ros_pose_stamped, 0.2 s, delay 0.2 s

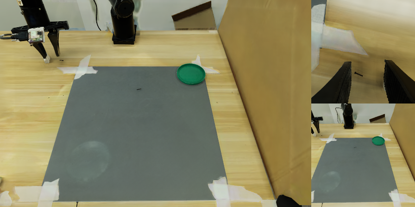R 153 -200 56, 25 7 -96, 26 -97 0, 31. Camera 640 117 458, -60 0 -80, -2 100 1
pose: {position: {x: 0.1526, y: -0.2003, z: 0.0557}, orientation: {x: -0.983, y: -0.129, z: -0.131, w: 0.019}}
gripper: {position: 0.0307}

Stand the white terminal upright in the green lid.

pose: {position: {x: 0.1305, y: -0.2237, z: 0.0651}, orientation: {x: -0.988, y: -0.091, z: -0.128, w: 0.008}}
gripper: {position: 0.0452}
